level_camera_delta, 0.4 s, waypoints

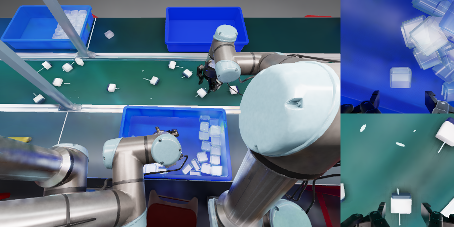R 166 733 479, -7 100 -5, 63 0 -78, 62. L -59 702 212, -15 91 39, -93 0 -37, 75. Camera 765, -1 91 41, 100 1 0

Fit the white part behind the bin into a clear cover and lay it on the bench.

R510545512500501500501 L503545497500500500486
